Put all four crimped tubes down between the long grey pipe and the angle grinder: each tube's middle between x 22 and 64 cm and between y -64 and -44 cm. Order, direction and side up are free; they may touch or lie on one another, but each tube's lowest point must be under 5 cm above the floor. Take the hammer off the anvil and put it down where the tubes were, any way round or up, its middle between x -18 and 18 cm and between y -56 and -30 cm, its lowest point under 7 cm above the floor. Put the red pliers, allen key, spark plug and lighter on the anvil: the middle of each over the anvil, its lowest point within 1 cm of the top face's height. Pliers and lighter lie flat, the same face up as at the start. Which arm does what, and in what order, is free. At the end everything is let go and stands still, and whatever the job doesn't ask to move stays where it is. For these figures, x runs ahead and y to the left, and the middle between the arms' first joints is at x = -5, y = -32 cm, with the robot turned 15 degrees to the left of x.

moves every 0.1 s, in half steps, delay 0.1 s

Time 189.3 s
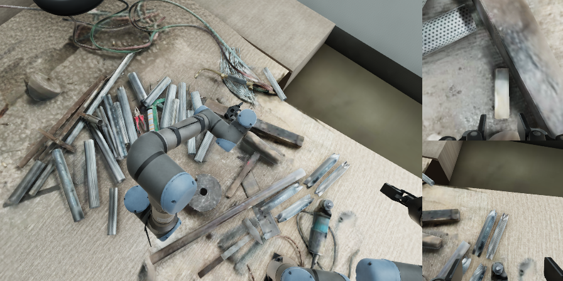C571 R636679273523586546589501454087 L536795370502597524577484561037

L501504506
L500500504
hold
hold
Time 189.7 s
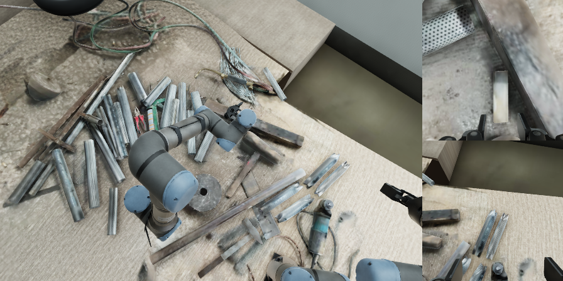C571 R636679273523586546589501454087 L536796371502597524577483561037

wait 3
L501506502494500497500
L502514504487502496500
L501532506476504492500
L503548510466506491500
L503560510467506492500
L505566509471504492500
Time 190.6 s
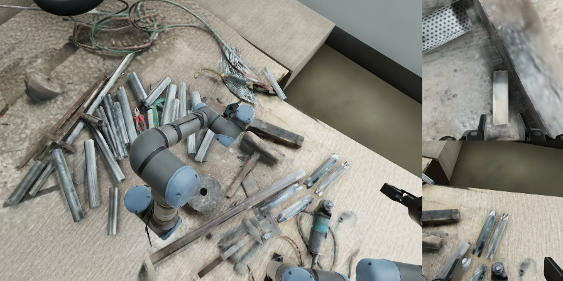C571 R636679273523586546589501454087 L536799372505599516577486562037

L504566507479504495500
L505562504487502497500
L504552503495502498500
L504544503
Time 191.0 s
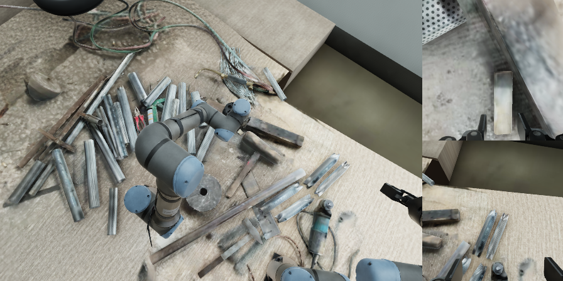C571 R636679273523586546589501454087 L536806373507600507578490562037

L503532501
L502526499
L501520497
L501514497
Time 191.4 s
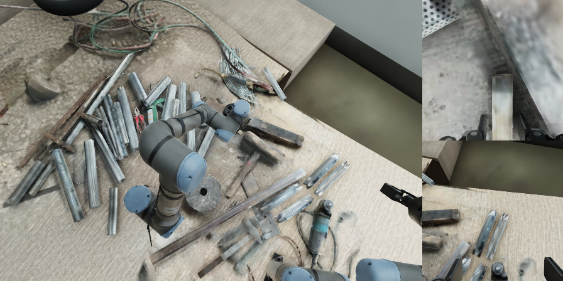C571 R636679273523586546589501454087 L537810374508600506578490561037

L498510496498500501463
L498506496498500501463
L498504496498500501463
L498502496
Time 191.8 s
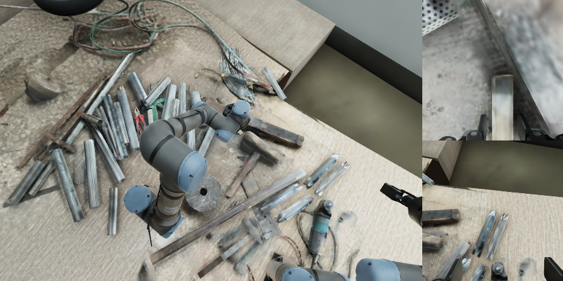C571 R636679273523586546589501454087 L537811374507600506578490561032

L499502498500500500473
L499502498500500500478
L499500498500500500478
L499500498500500500478
L498482496
L498462496
L494414492
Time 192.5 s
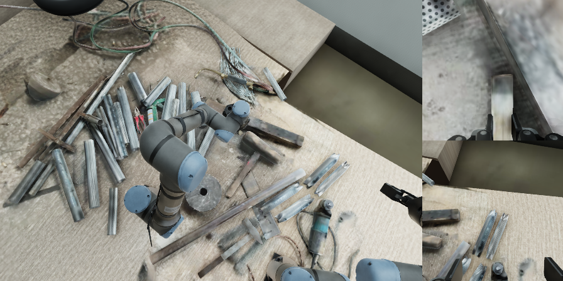C571 R636679273523586546589501454087 L537811373507600506578491562022

L492370493
L478348466502496499490
L461340437502494499490
L441374393502488499490
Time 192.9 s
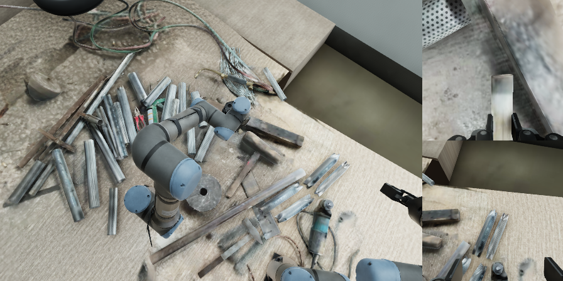C571 R636679273523586546589501454087 L535799371507600505578491562022

L425412359502486499490
L412446334500482500490
L406470321500482500490
L404482313500480500490
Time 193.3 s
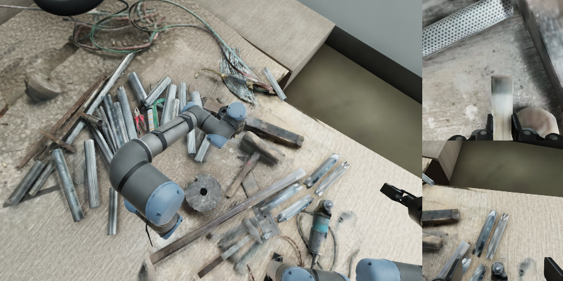C571 R636679273523586546589501454087 L527787356507600506575491566022

L402488310502480499490
L401490308502480499490
L401492308502480499490
L399492309502480499490
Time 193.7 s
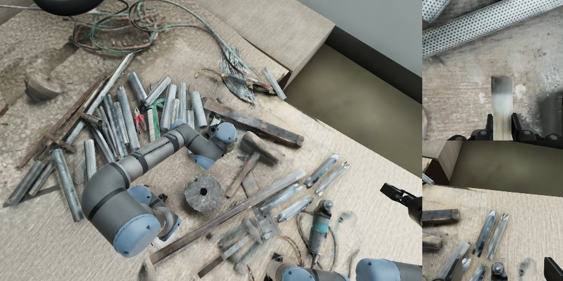C571 R636679273523586546589501454087 L515785333506600506569491572022

L399492309502480499490
L399492309502480499490
L400494311500480500490
L400494311500480500490
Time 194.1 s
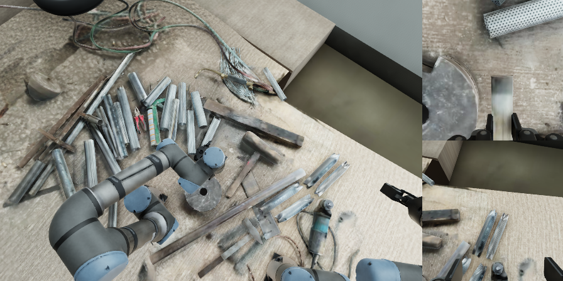C571 R636679273523586546589501454087 L504784310506600507563491578022

L400494311500480500490
L404502318502480499490
L408510327502480499490
L427536367502484499490
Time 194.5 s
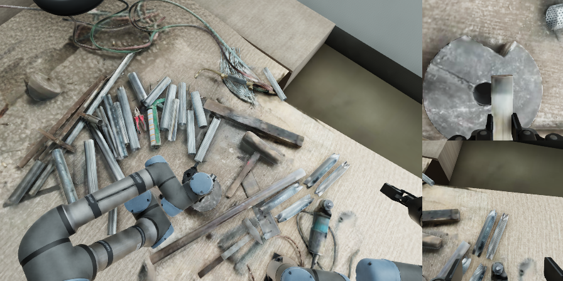C571 R636679273523586546589501454087 L492784287505600507556491583022

L446558404502490499490
L466562443500494500490
L482560469
L492548484
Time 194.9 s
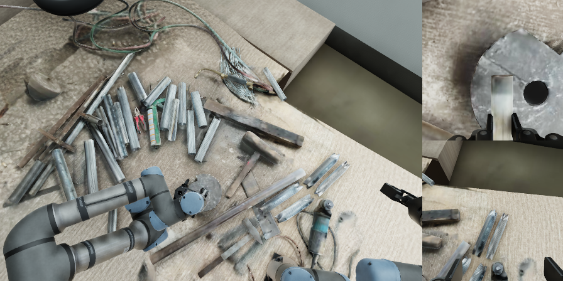C571 R636679273523586546589501454087 L485789273505600508551491585022

L496540493
L499528498
L500520500
L501514502502500499514
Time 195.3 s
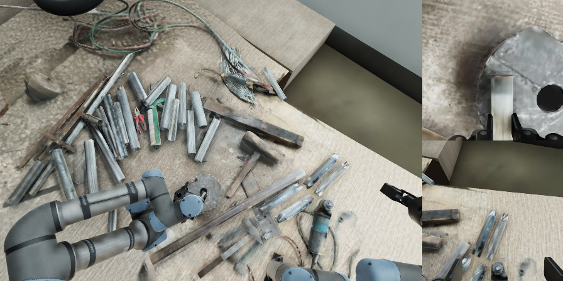C571 R636679273523586546589501454087 L484795272504600507551491586022

L503508501502500499510
L503504501502500499510
L501502502502500499510
L501500502502500499509
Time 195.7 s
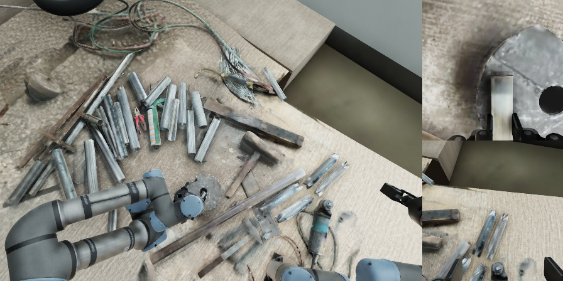C571 R636679273523586546589501454087 L484796272504600508551491586029

hold
hold
hold
L499476498
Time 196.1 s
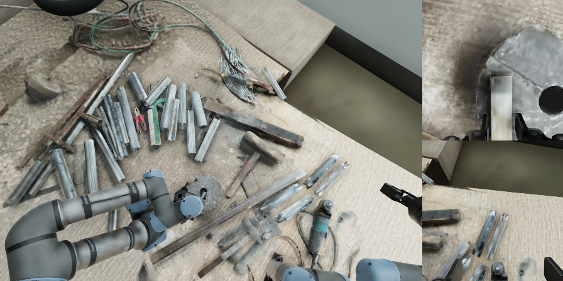C571 R636679273523586546589501454087 L484796272505600508551491585032

L498454496
L499418523500514500500
L499388550500530500500
L501406603500554500500
L502430596499550498500
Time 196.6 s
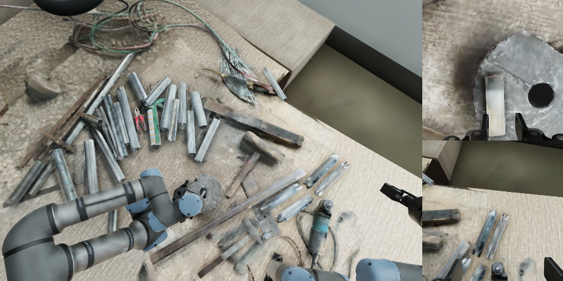C571 R636679273523586546589501454087 L484788274505600508555490583032

L503458633499568498500
L504480660499580498500
L506490690499594498500
L506496713500606500500
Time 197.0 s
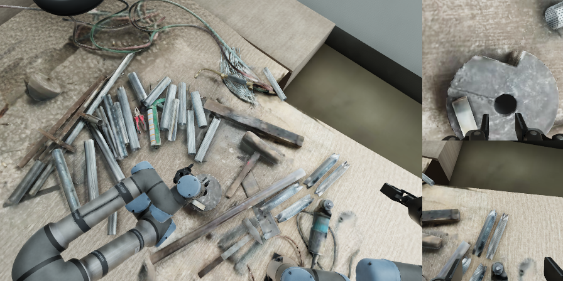C571 R636679273523586546589501454087 L484782289507600506575490565032

L507500728500614500500
L508502741499620498500
L506502751499624498500
L508504759499626498500
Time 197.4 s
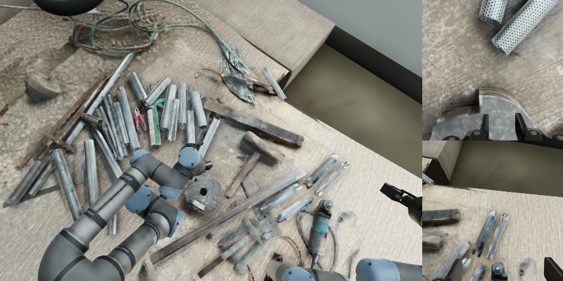C571 R636679273523586546589501454087 L485782312509600503595491530032

L506506765499628498500
L506506765499628498500
L506508760499626498500
L505508754499624498500
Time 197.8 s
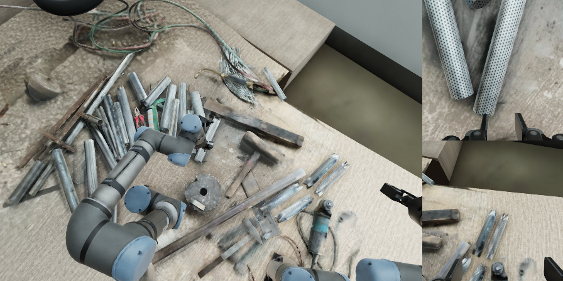C571 R636679273523586546589501454087 L486782341509600497598491480032

L506508747499620498500
L506508742499618498500
L506508738499618498500
L506508738499616498500
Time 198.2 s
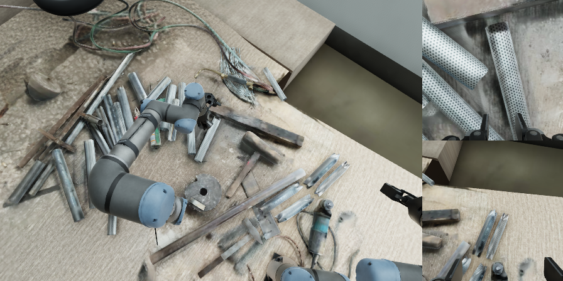C571 R636679273523586546589501454087 L487783371507600493575490435032

L505508736499616498500
L507508735499616498500
L507506735499616498500
L506530722499610498500
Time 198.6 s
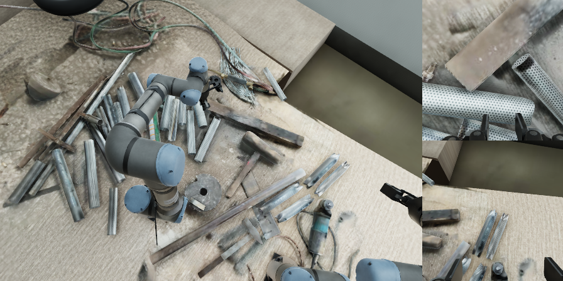C571 R636679273523586546589501454087 L488783400504599490536490407032

L504554707500604500500
L501574655500580500500
L500586604500556500500
L499570559498534501500
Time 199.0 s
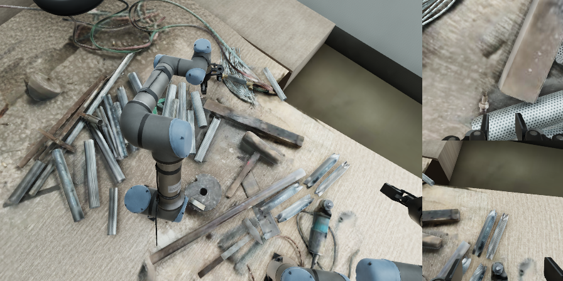C571 R636679273523586546589501454087 L489788424499599490494490401032

L499548532500518500500
L499528516500508500500
L498514510
L498506505
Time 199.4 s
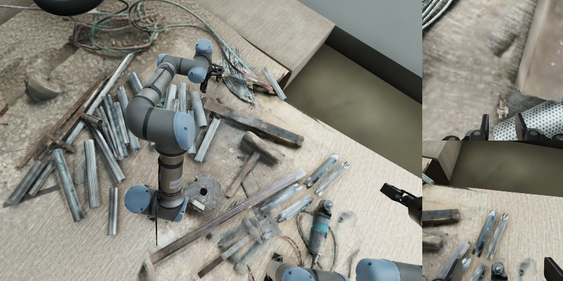C571 R636679273523586546589501454087 L489795429498599490484490402032

L499504503
hold
hold
hold
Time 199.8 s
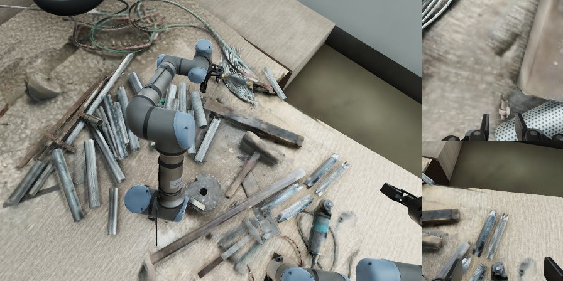C571 R636679273523586546589501454087 L489796430498599490484490402032

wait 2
L498516496499494507500
L495534491500486513500
L494558488501484515500
L493576486502484517500
L492578484500488513500
L493572486500492509500
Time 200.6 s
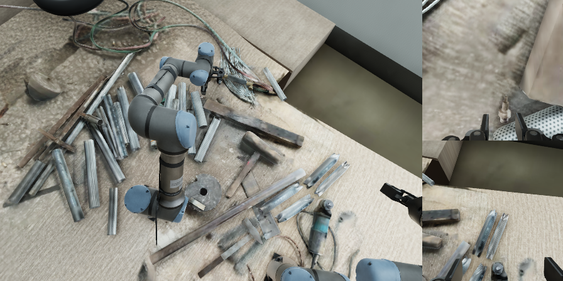C571 R636679273523586546589501454087 L488801429493599490490489401032

L494558489500496504500
L497546490
L498534492
L499526494
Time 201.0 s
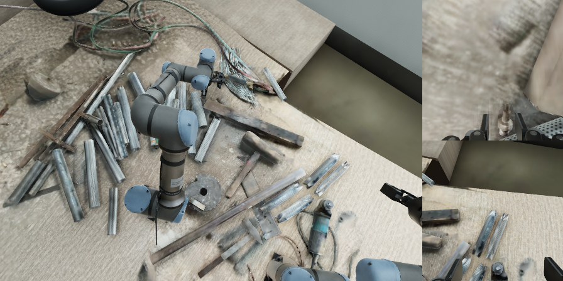C571 R636679273523586546589501454087 L488809428491599490493489401032

L499518494
L498514496
L498508496498500501468
L498506496498500501468
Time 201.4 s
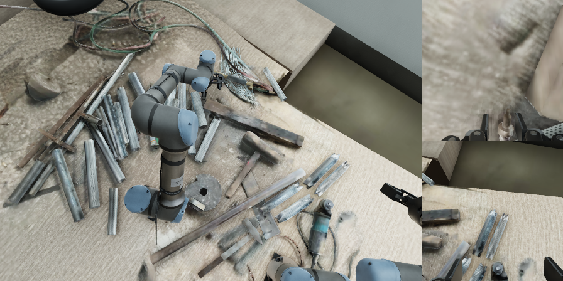C571 R636679273523586546589501454087 L487811427491599490493490401032

L498504496498500501468
L499502498
L499500498500500500478
L500500500500500500483
